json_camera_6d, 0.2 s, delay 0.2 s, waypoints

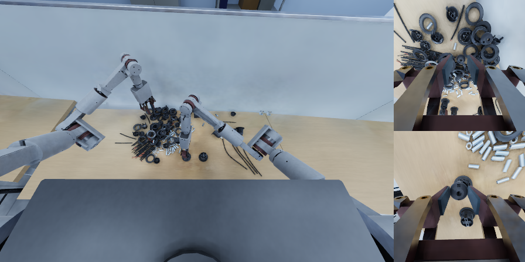R -62 123 704, -7 64 76, 18 -75 64, 35. L -278 -124 767, -1 50 87, 54 -73 42, 29. Base. Head 0 60. Camera 744, 1 -49 -87
{"right": {"position": [-0.062, 0.123, 0.704], "rotation": [-0.982, -0.179, 0.064, 0.178, -0.745, 0.642], "gripper": 0.035}, "left": {"position": [-0.278, -0.124, 0.767], "rotation": [-0.842, -0.472, 0.263, 0.540, -0.728, 0.422], "gripper": 0.029}, "base": [0.000, 0.000, 0.000], "head": [0.000, 1.047]}

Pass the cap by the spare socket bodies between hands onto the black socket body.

{"right": {"position": [-0.062, 0.123, 0.709], "rotation": [-0.981, -0.183, 0.065, 0.182, -0.752, 0.634], "gripper": 0.032}, "left": {"position": [-0.278, -0.124, 0.767], "rotation": [-0.842, -0.472, 0.263, 0.540, -0.728, 0.422], "gripper": 0.030}, "base": [0.000, 0.000, 0.000], "head": [0.000, 1.041]}
